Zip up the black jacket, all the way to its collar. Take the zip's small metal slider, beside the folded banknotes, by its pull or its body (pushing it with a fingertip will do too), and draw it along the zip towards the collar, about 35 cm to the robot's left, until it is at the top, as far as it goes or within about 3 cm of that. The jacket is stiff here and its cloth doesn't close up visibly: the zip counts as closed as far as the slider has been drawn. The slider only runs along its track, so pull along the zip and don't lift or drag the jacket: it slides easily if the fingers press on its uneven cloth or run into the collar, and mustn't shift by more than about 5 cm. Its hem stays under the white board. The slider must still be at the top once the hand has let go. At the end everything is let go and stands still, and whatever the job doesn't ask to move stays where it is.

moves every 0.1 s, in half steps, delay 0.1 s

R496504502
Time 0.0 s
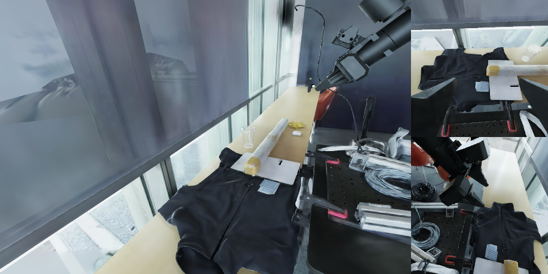C524 R577523377438564544560503580086

R482512510497500498500
R465526521493500496500
R450540531491498495500
R438556538491498492500
R426572543489498491500
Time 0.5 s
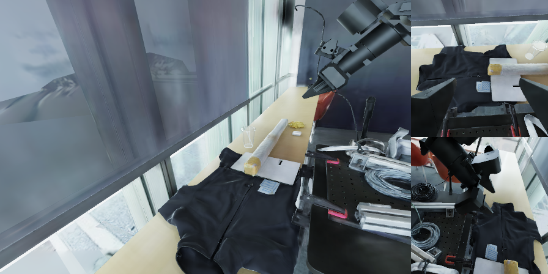C524 R568531383440569540560505580086

R420590546487500490500
R417610546484500491500
R419626543483500490500
R423638541484500488500
R430650536484500488500
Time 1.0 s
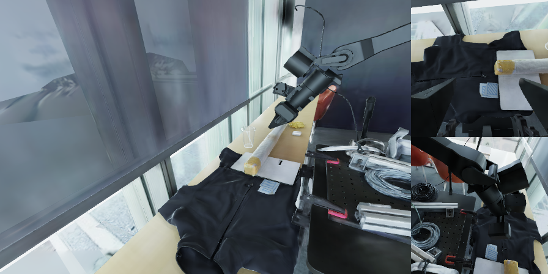C524 R549562394448580530561510579086

R440656527484500488500
R452658518484500488500
R465654512485500489500
R475644506487500490500
R483626502488500493500
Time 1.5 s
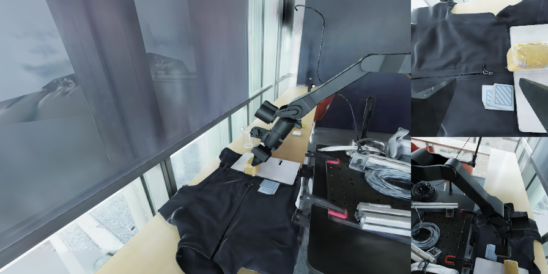C524 R540598397456588520562514577086

R489604498491502495500
R495576497493502496500
R497546498
R497516501
hold
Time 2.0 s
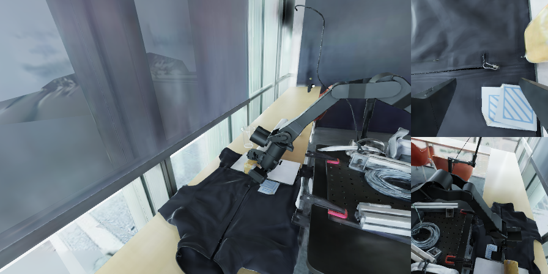C524 R539620396460590514563516576086

R497496501
R497496501
hold
R493506508500500500465
R489516515500500500465
R485522517500500500479
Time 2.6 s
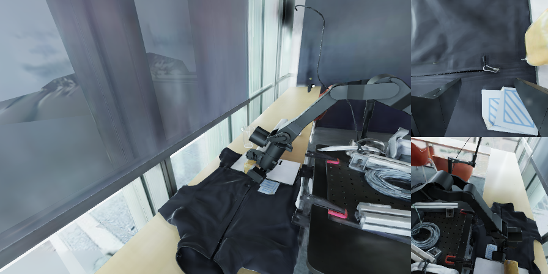C524 R537621398459590515563516576051

R486522515
R487518514500500500506
R489522510
R489526507
R494518503
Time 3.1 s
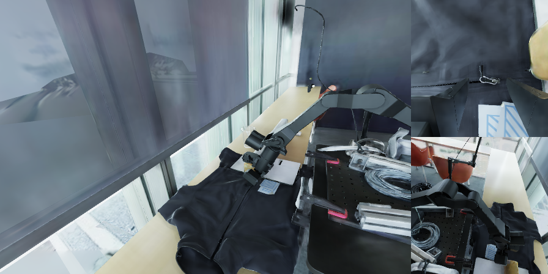C524 R534626401460590515564516575051

R495510497
R492506493
R488504486
R485500478498498499500
R484502472
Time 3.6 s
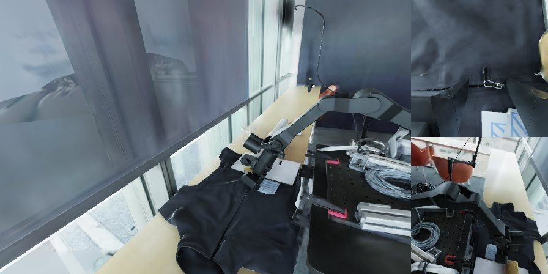C524 R532627399459590515563516576051

R484500472496498502500
R484500472
R487500471497498501500
R483502469497496501500
R483502469497496501500
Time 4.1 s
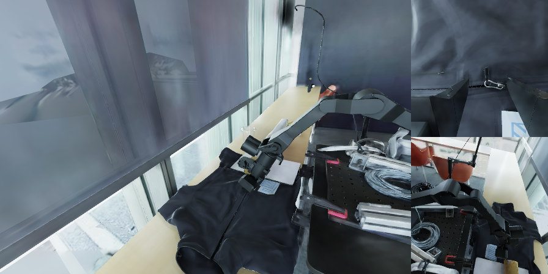C524 R528627394458590513562518576051

R484500472497496501500
R485500470496496500500
R485500470
R486500473496498502500
R486502473
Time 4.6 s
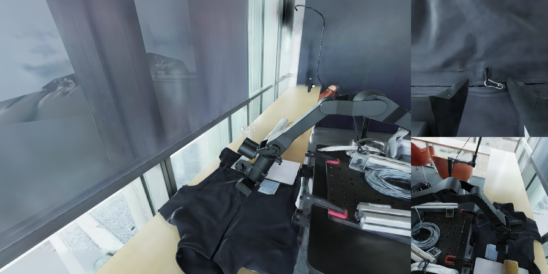C524 R524626387457590511560520577052

R486500473
R483502467498496499500
R483502467
R500500500500500500500
R500500500500500500500
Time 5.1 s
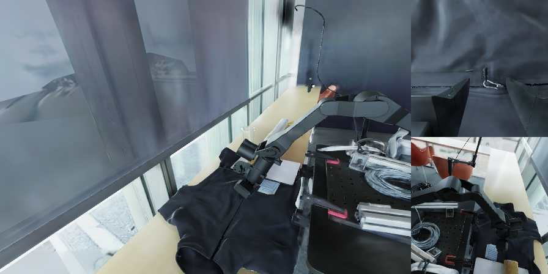C524 R521625383456589511560520578053

hold
R501504498
R501504498
hold
hold
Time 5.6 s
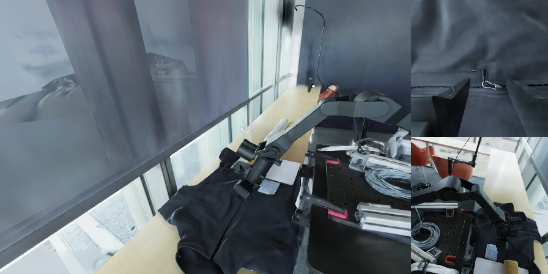C524 R521625384456589510560521577049

hold
R499500490498498499500
R499496486498496499500
R493498477
R487500471498496499500
R482498471
R482500471499496502500
R485500478
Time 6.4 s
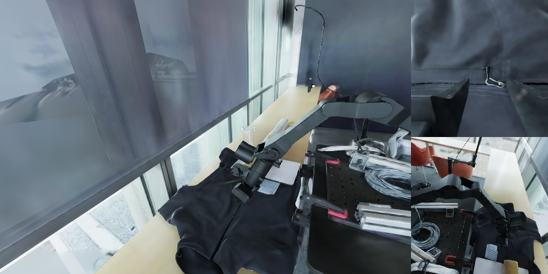C524 R518625378456589508558521579050

R485500478501498503500
R486500476
R486502473501498503500
R483502474
R485502475501498503500
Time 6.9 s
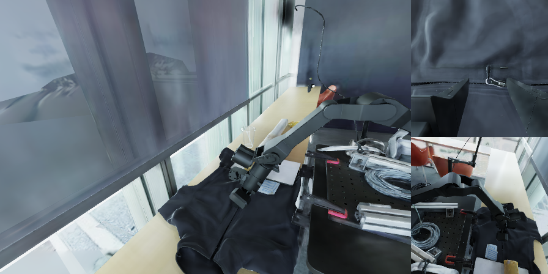C524 R514624372453588508556522580050

R485502478
R486502476502498504500
R485502478
R486506476502498501500
R485504475501496503500
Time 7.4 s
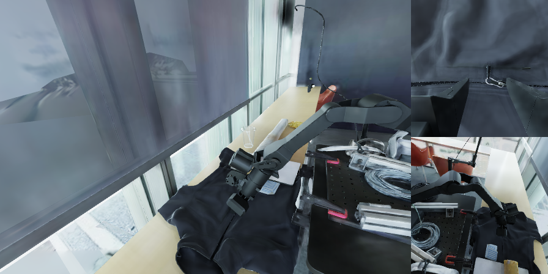C524 R510624367451587508554523581050

R486504476501498503500
R487506479501498503500
R487504479
R485504478503498502500
R484504476
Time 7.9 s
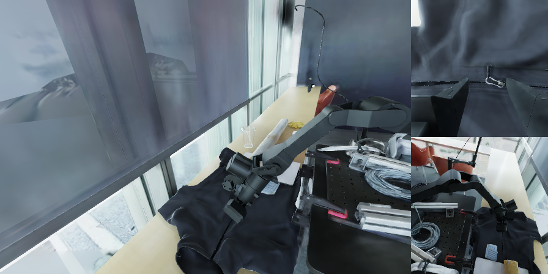C524 R506623360448585508551524583050

R486506476501500503500
R485504478501500503500
R491506481501498503500
R489504480
R487506479501498503500
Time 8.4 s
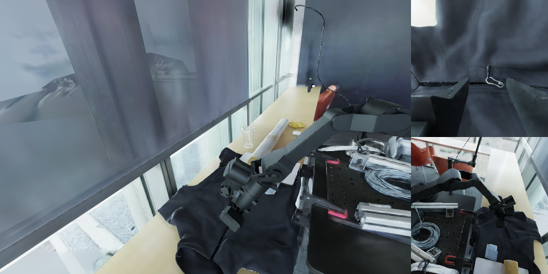C524 R502623354446584508549524584050

R484504476
R485504478503500502500
R485502478503500502500
R489504480501498503500
R489504480
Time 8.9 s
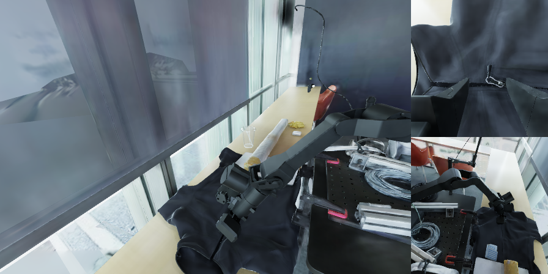C524 R498622348443582508548524585050

R487504479501498503500
R485504478
R485506478503500502500
R485504478502500504500
R488504481
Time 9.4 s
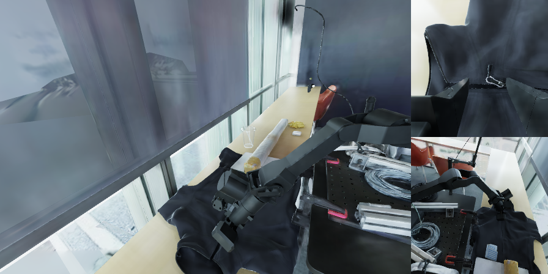C524 R494621341441580508546525586050

R488506481501498503500
R489506480
R488506477502498501500
R485504478
R485504478501500503500
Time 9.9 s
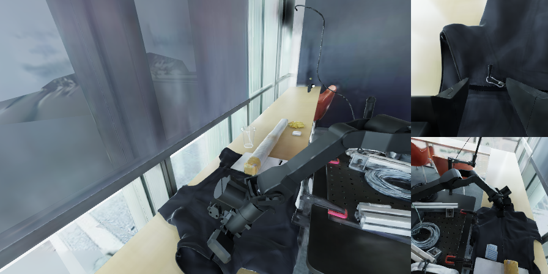C524 R489621335439578508543525587050

R490506482
R490506482501498503500
R486506480
R485506478502498501500
R487506479502500501500
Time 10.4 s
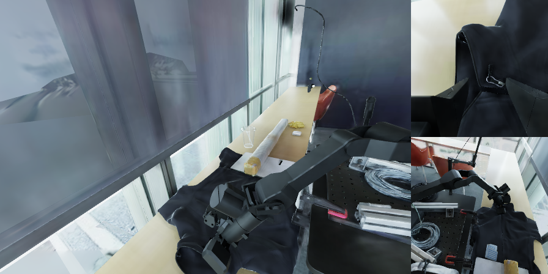C524 R485620329436577507541526587050

R488508481503500502500
R490506482
R493508489
R496508495500500500500
R499496495
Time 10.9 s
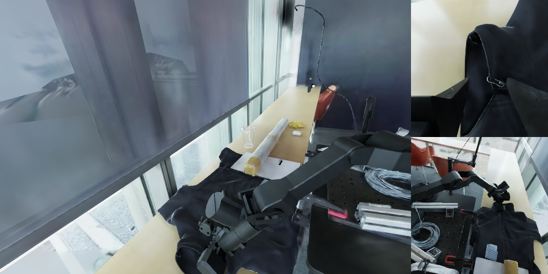C524 R483620326436576509542524588051

R500482496
R499476497
R504472498499500502518
R506468497499500502518
R508468498499500502509
